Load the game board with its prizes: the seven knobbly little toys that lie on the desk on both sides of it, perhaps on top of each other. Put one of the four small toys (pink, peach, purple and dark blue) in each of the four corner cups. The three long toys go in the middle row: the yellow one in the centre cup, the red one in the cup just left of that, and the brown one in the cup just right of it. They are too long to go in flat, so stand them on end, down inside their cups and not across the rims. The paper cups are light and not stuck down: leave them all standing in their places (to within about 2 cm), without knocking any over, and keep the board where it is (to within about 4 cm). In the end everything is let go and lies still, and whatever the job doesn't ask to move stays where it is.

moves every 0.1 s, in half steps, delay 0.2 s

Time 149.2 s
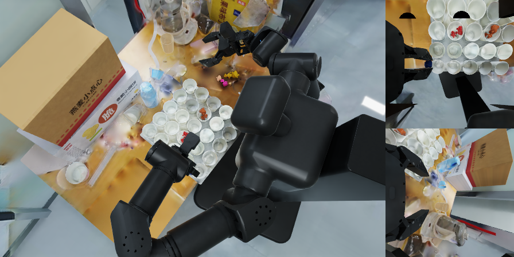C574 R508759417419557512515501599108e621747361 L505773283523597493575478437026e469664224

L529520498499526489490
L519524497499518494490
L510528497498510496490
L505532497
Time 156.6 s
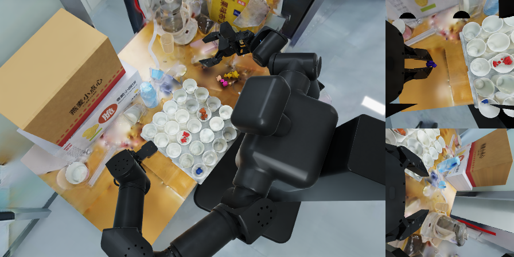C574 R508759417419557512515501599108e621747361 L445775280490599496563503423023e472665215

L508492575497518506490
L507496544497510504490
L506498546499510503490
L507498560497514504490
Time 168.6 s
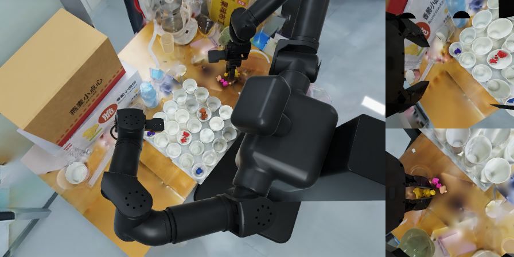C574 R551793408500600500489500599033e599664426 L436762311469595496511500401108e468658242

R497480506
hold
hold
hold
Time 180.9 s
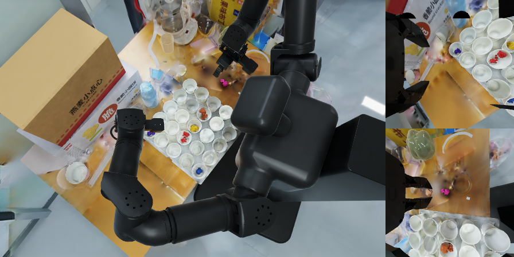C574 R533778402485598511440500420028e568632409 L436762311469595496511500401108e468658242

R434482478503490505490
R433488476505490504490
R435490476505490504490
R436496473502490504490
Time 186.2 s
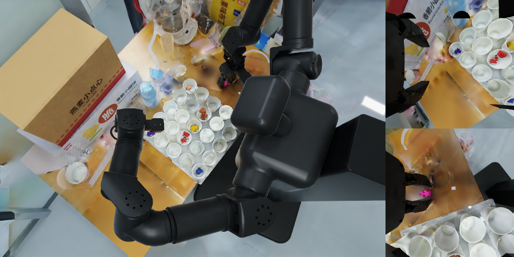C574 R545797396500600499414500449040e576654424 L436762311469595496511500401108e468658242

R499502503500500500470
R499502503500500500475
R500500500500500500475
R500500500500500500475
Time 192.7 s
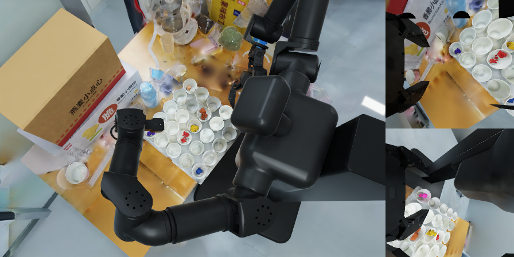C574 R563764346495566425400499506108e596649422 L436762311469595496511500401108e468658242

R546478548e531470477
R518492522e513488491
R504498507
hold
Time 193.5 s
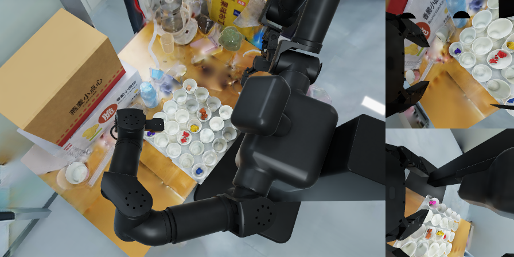C574 R574759358494567426400500508108e603641416 L436762311469595496511500401108e468658242

hold
hold
hold
hold
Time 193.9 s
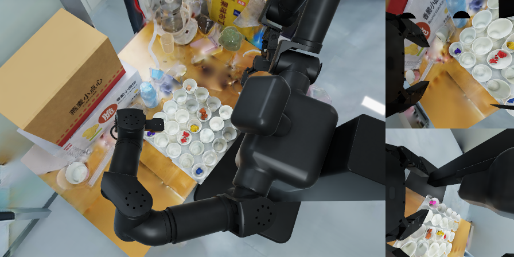C574 R574759359494567426400500508108e603641416 L436762311469595496511500401108e468658242

hold
hold
hold
hold
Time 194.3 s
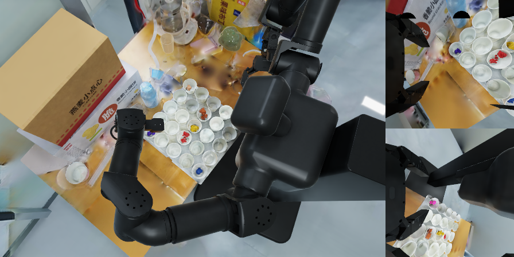C574 R574759359494567426400500508108e603641416 L436762311469595496511500401108e468658242

done
